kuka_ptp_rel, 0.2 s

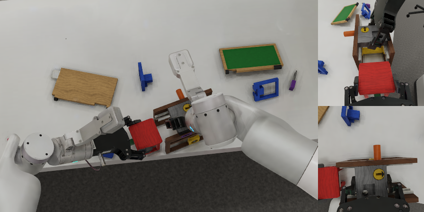R joints 63 13 -78 -66 112 44 -53, 561 -15 93, 40 10 -91, 26 -97 0, 58. L joints -46 29 59 -44 -33 -8 -57, 533 94 72, 23 -84 -50, -96 -26 0, 65. Camera 193 89 1060, 38 -5 -92, -12 -99 0

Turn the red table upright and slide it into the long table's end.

R: GRIP(16.7)
L: PTP_REL {A1 0.03, A2 0.07, A3 -0.03, A4 -0.19, A5 0.04, A6 0.13, A7 0.10}
L: GRIP(23.4)
